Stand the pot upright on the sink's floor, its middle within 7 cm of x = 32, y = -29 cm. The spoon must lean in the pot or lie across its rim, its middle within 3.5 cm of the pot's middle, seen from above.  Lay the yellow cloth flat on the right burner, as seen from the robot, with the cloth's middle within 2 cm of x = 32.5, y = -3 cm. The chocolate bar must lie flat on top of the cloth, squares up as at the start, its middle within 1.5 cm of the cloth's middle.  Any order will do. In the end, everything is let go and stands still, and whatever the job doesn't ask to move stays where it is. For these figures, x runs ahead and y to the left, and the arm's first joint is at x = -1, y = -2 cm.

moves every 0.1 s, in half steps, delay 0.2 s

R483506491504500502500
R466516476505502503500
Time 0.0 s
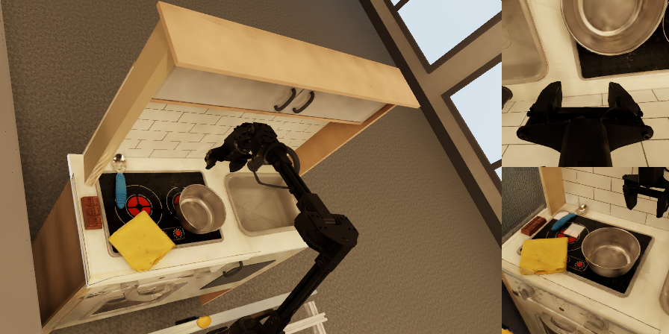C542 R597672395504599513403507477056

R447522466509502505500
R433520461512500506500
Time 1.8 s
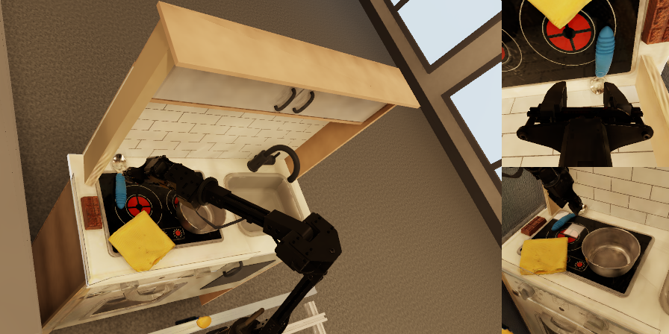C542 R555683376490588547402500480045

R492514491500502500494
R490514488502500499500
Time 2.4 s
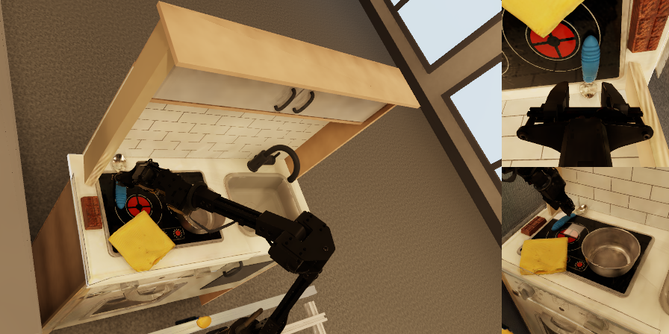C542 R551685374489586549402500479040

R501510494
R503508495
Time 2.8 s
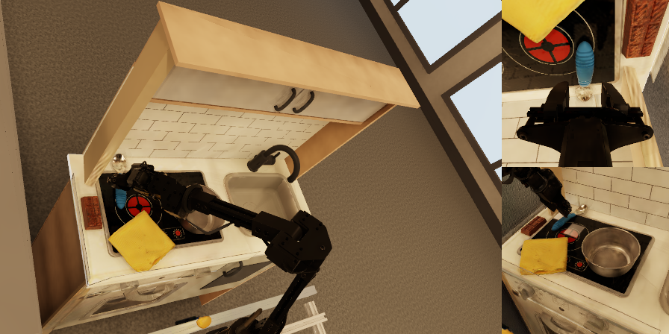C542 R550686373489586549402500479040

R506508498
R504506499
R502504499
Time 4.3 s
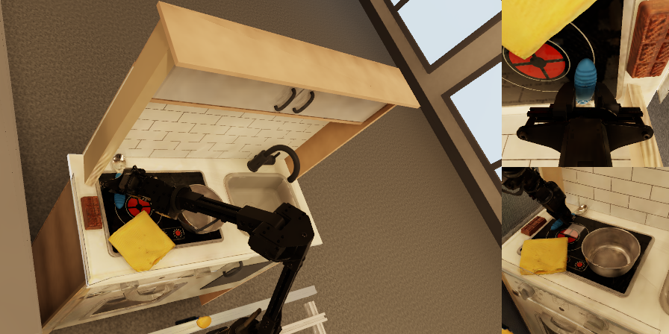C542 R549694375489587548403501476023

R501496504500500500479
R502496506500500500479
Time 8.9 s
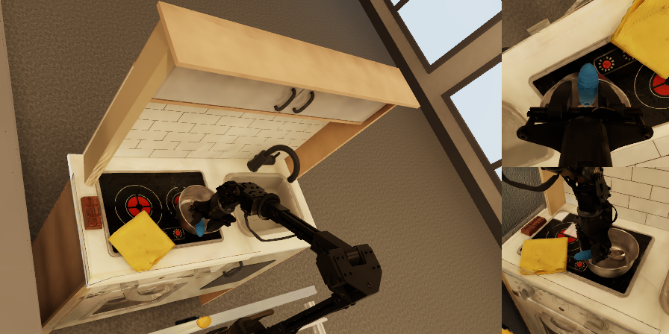C542 R594683362501600506400500508032

R470502511497488490500
R476502514496488488500
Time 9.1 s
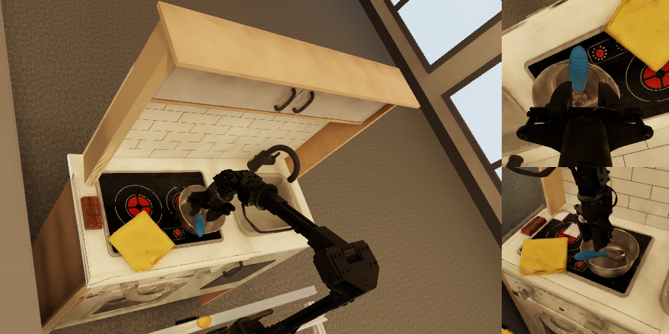C542 R589680365504600506400504500032

R474502516497488490500
R479502512498490491500
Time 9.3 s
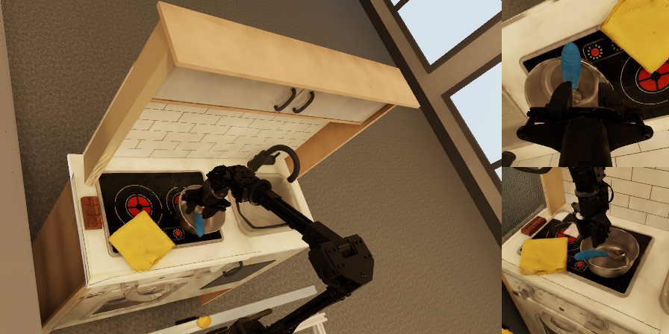C542 R587680367508600504400508497032

R485502507497492493500
R487502506498494494500
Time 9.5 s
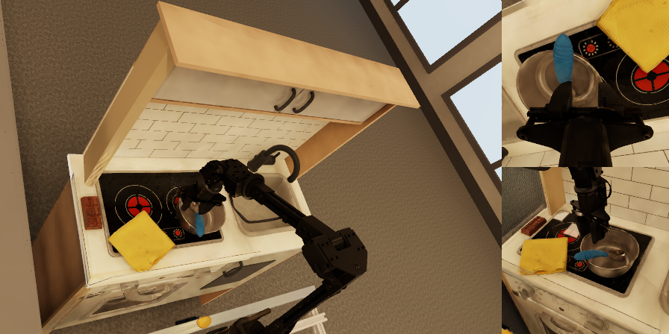C542 R586681368510599504401510494032

R488500507499494493500
R486500508499492493500
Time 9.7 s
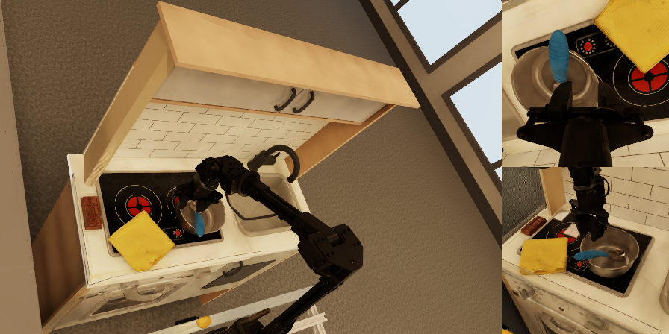C542 R584681368511599503401512492032

R485502507499494493500
R488500504498494494500
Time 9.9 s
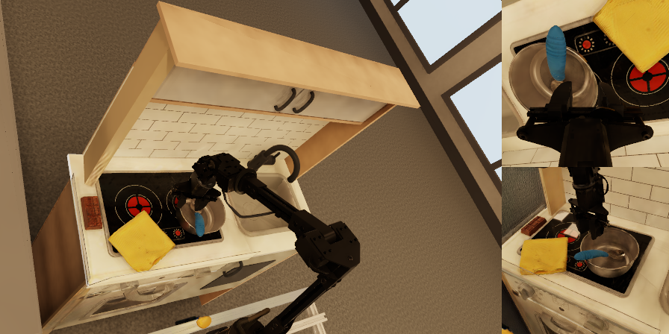C542 R583681369513599503401513490032

R494500502
hold
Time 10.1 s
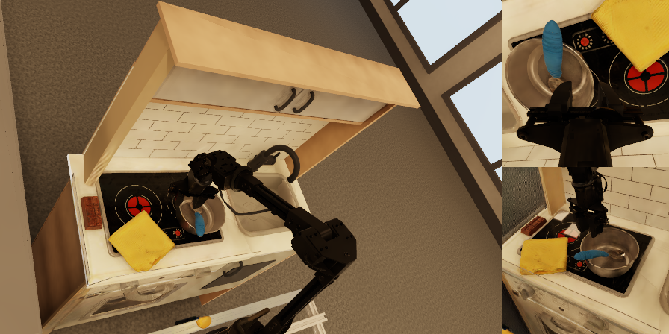C542 R582681370515599503402515487032

hold
hold
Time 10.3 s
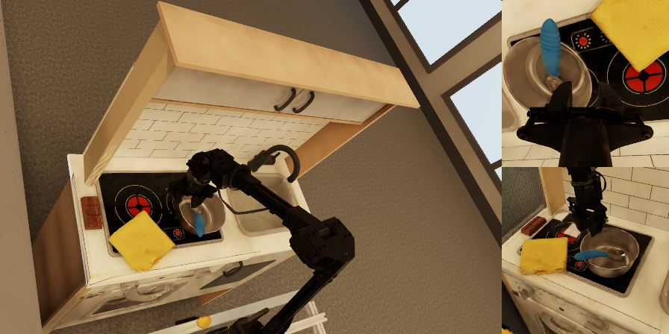C542 R582681370515599502402515487032

R503516500
R504534499
R506544498
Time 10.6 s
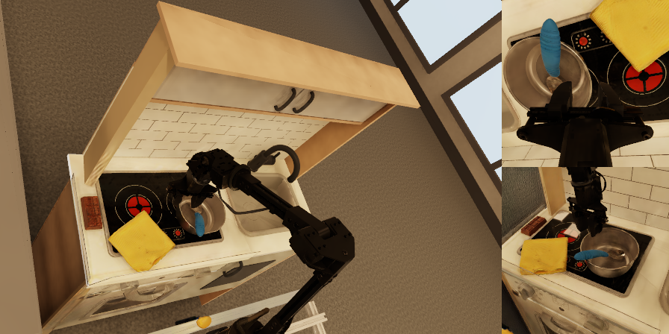C542 R582682370516599502402516487032

R507544497
R506528495499502498468
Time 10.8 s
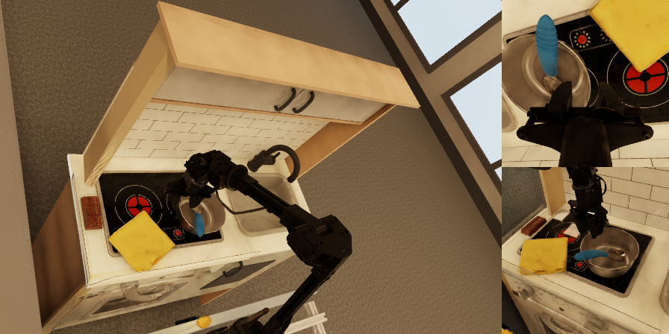C542 R581684370515599503402516486032

R503510497500502497468
R500502500502502499482
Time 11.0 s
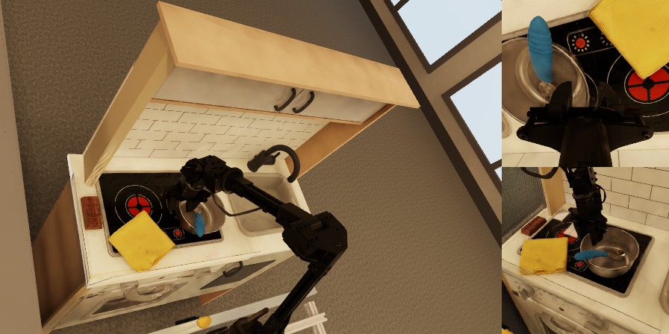C542 R582688370516599503402516485025

R501502502501502502495
R501502502501502502495
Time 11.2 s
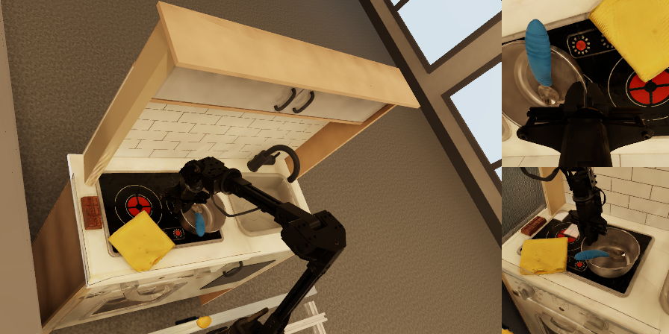C542 R582689370516599503402517486007

R503502500500502500495
R500482500
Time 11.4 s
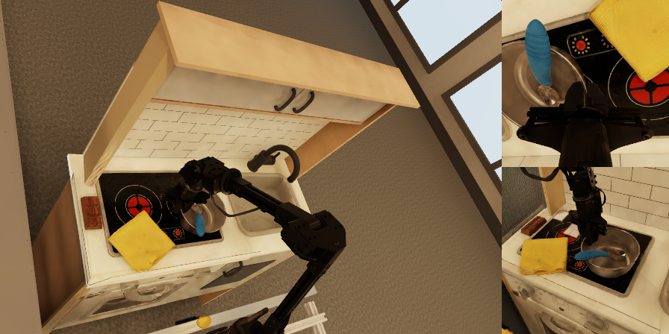C542 R582689370516599503402517486007

R500462500
R500454500
R498450501
R497464505
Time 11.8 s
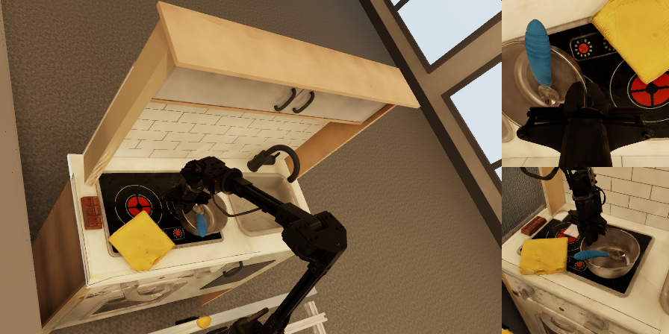C542 R583687369518598501403518486007

R497482505
R500490503
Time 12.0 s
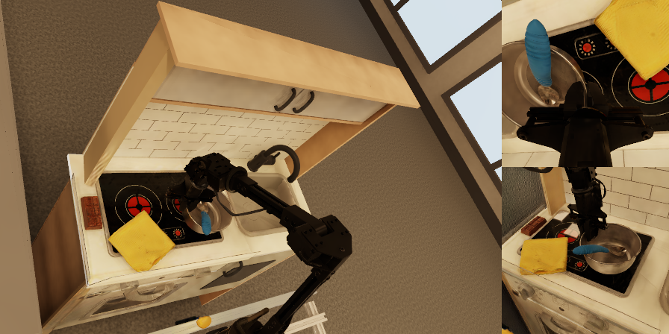C542 R583684369518598501403518487007

R500492503
R498492501
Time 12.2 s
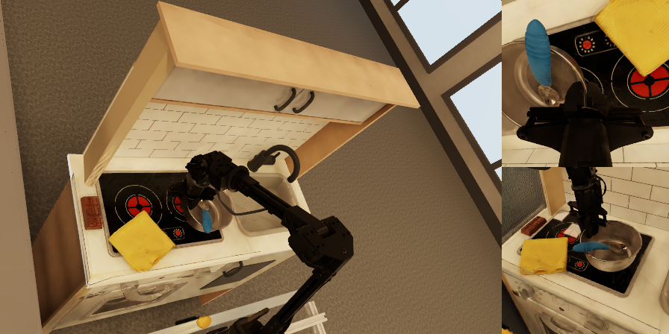C542 R583683369518598502402518487007

R498492501
R498492501
R498496501
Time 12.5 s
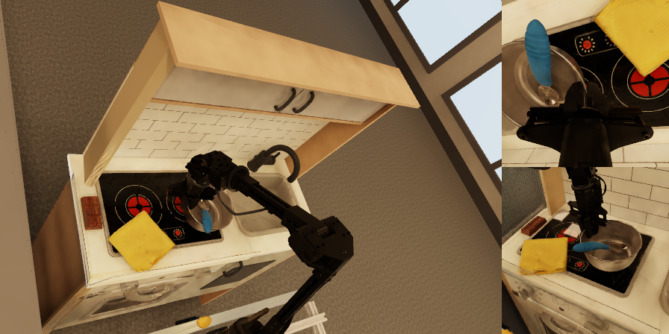C542 R583682369518598502402518487007

hold
hold
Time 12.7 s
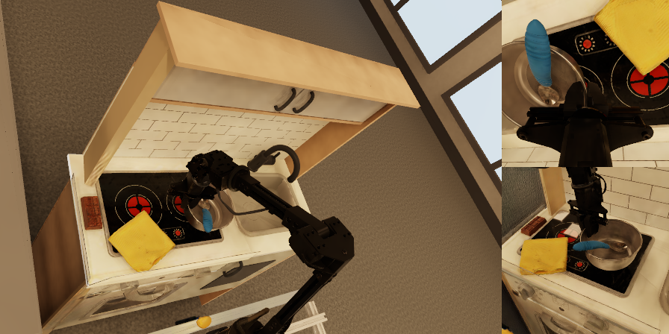C542 R583682369518598502402518487007

hold
R522500505500502500495
R546502509500504500495
R566504512502508499495
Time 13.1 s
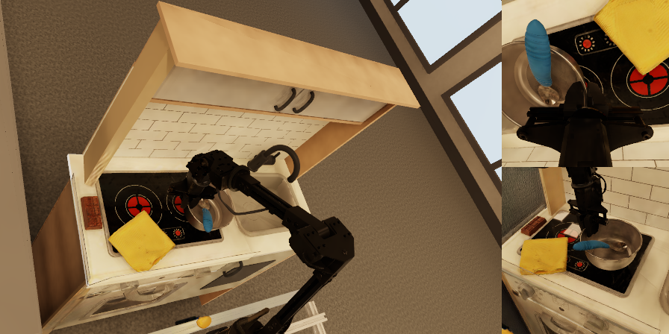C542 R583682369518598502403518486007

R578508514502512499495
R579508516500512500495
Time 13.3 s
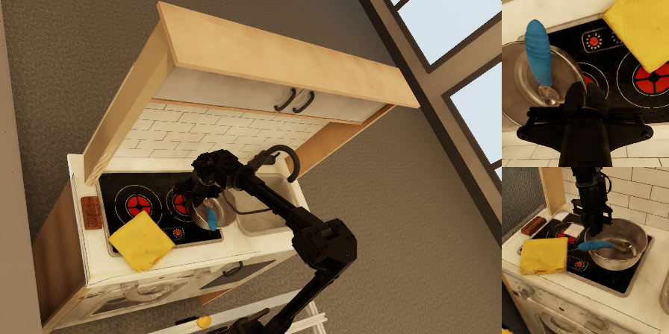C542 R588681371517598502402517488007

R553506512500508500495
R553506512502508499495
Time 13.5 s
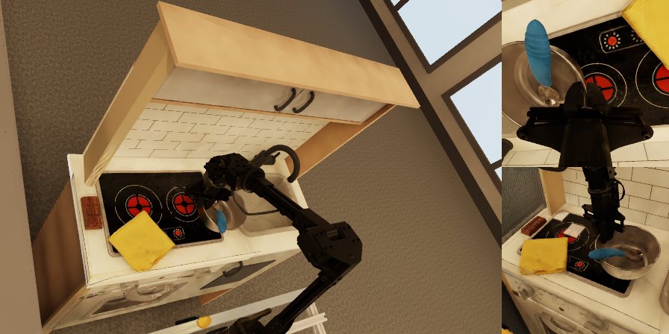C542 R593682372517599501402517490007

R567506513502508499495
R575508517502508499495
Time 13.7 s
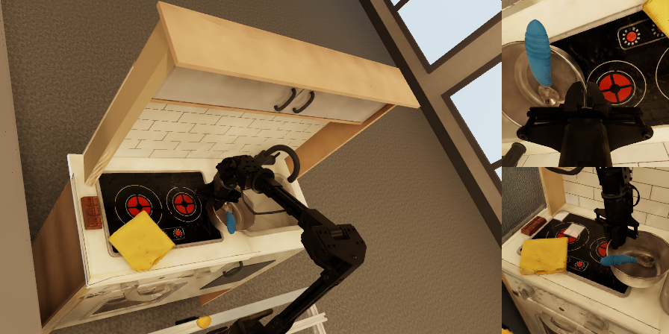C542 R599682373517599501402517493007

R560506511502508499495
R555508517500510500495
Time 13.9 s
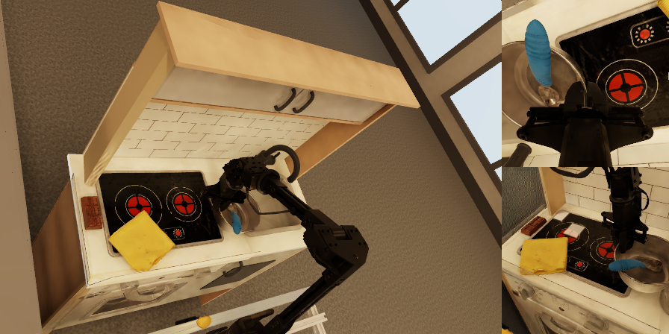C542 R604682375516599501401516495007

R562510530499508498495
R566512534499510498495
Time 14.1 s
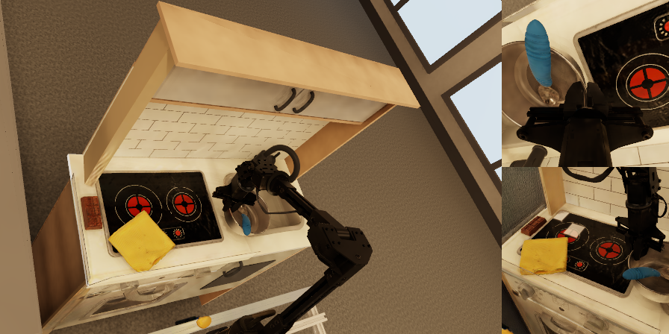C542 R611683376516599500401516498007

R553510524499510498495
R548512531499508498495
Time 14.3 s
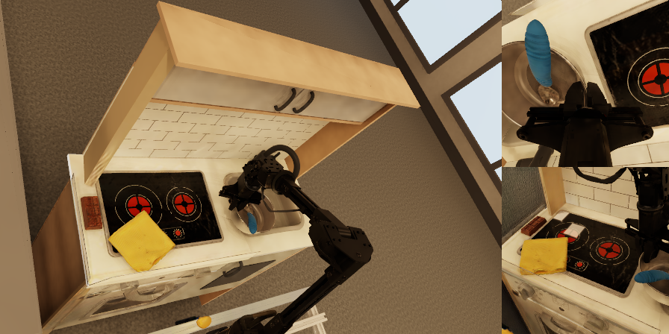C542 R615683379516599501401516499007

R549512545499508498495
R553512553500510500495
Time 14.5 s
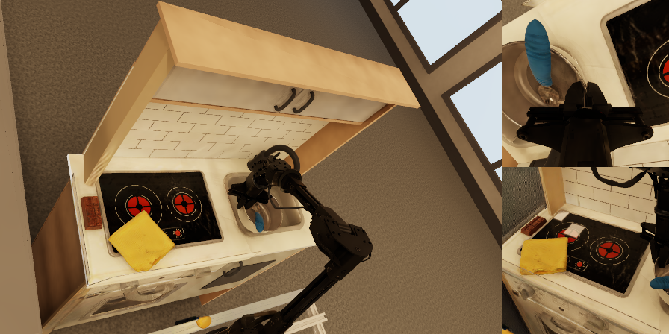C542 R621683383516599501401516503007

R541512532499508498495
R537518534497508500495
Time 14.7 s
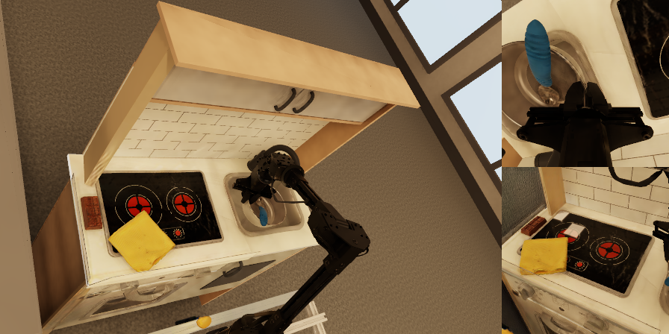C542 R624683388517599501401517504007

R540522547497508500495
R545522559499508498495
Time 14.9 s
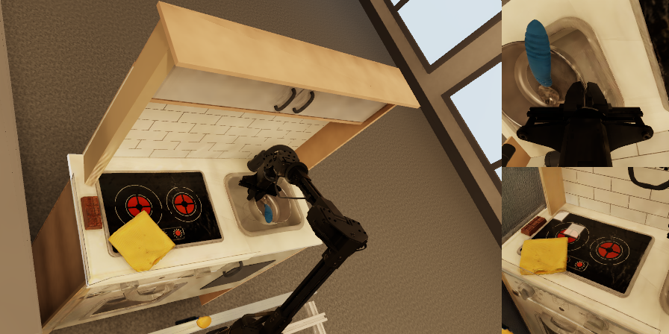C542 R628684391517599500402517507007

R534522529497506500495
R520546515497504500495
